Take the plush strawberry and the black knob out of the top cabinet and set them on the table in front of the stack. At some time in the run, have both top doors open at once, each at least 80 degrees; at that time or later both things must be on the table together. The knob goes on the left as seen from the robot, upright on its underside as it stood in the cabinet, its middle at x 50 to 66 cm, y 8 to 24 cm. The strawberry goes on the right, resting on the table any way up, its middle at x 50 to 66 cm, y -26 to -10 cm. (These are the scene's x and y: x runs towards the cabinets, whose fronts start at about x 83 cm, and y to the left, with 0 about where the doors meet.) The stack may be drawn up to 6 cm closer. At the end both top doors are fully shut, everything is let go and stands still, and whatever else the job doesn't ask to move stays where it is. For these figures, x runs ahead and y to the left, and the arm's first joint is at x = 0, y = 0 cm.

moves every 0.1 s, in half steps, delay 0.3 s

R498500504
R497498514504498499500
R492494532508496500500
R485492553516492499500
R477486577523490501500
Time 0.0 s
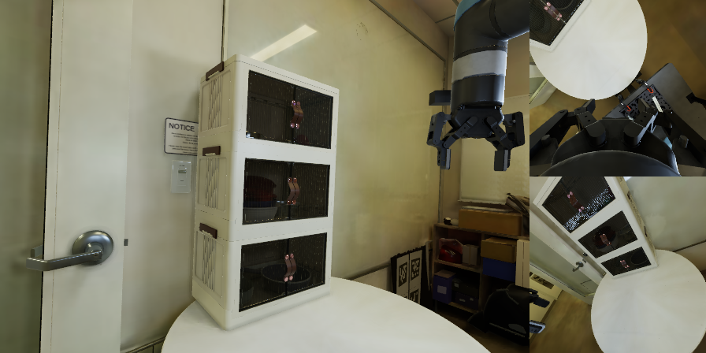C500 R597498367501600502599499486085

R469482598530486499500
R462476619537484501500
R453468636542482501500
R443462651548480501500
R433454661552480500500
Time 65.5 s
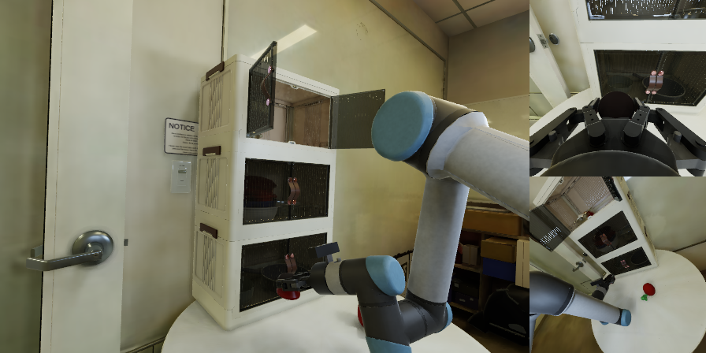C500 R520579428439537570575500566066

R515616420488494490490
R510572449492496494490
R505540470496498496490
R502524482
R499514487
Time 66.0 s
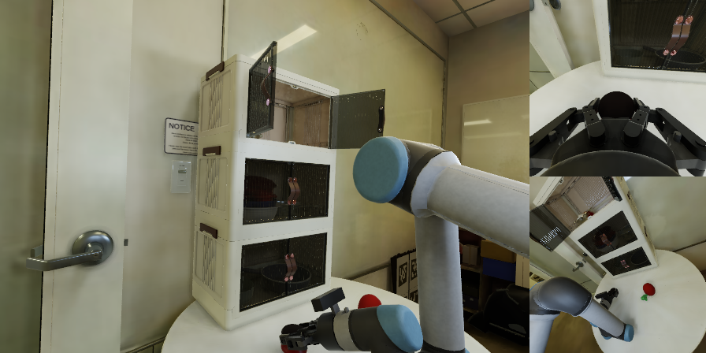C500 R523605412439547564572500569066

R499510490
R499508493
R499506496
hold
hold
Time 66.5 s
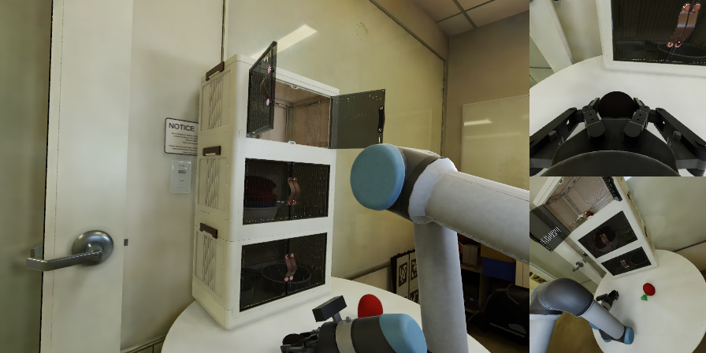C500 R524608409440549563572500569066

hold
R500496503
R500496503
R500496503
R500496503
R500496503
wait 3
R500500503
R500504500
R500504500
R500506500
R501510499
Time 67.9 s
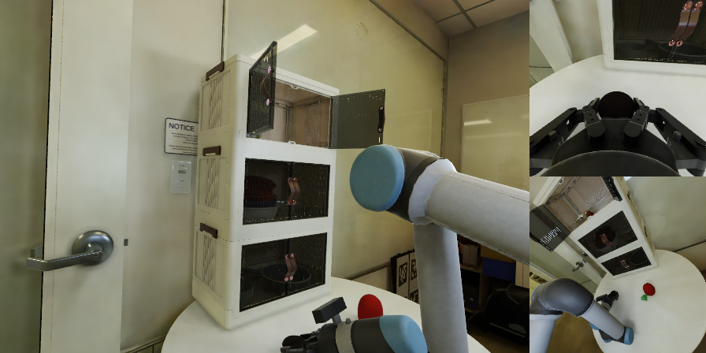C500 R523609409440549563572500569066

R501510499
R501512499
R500514497
R502512496
R502514496
R502514496
R502514496
R502514496
R502514496
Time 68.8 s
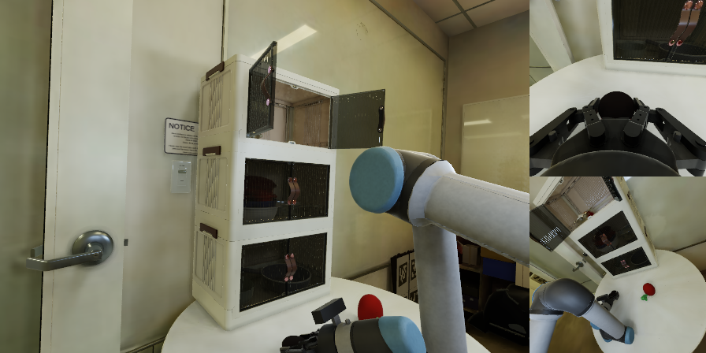C500 R523609409440549563572500569066

R502514496
R502512496
R502510496
R502508496
R502508496
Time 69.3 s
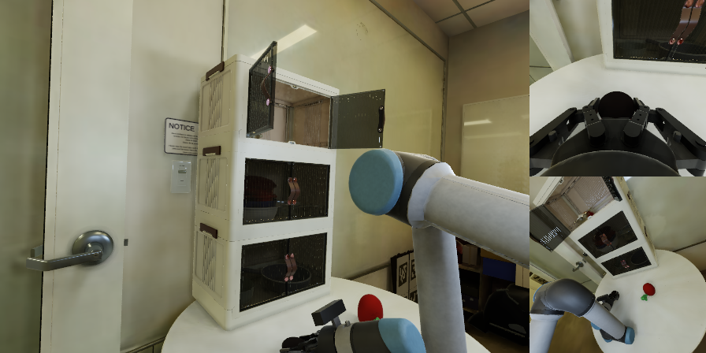C500 R523610410440549563572500569066

R502508496
R502506496
R500504497
R500500500
hold
